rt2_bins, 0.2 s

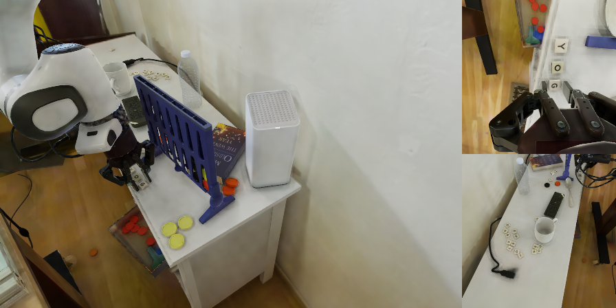R 350 -95 16, 8 -13 -99, 100 -1 8, 33. Camera 184 -597 556, 50 52 -69, 70 -71 -3

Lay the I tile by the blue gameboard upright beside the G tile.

0 128 131 136 129 129 128 157
